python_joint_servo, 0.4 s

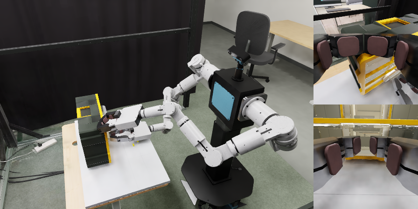R joints 136 -70 -8 74 -52 -72 -58, 784 -239 64, 100 0 5, 0 -100 -1, 31. L joints -149 -102 145 -77 -6 60 -39, 861 -78 324, 80 -47 -37, -52 -86 -2, 0. Torso joints 48. Base. Camera 894 1022 1174, -28 -78 -56, -94 34 0
right.servo_j([2.372, -1.224, -0.139, 1.290, -0.913, -1.264, -1.018])
right.gripper.move(0.031)
left.servo_j([-2.606, -1.778, 2.528, -1.336, -0.113, 1.046, -0.674])
left.gripper.move(0.000)
torso.move(0.048)
base.move(0.000, 0.000, 0.000)

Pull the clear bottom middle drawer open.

right.servo_j([2.377, -1.227, -0.138, 1.280, -0.909, -1.256, -1.011])
right.gripper.move(0.035)
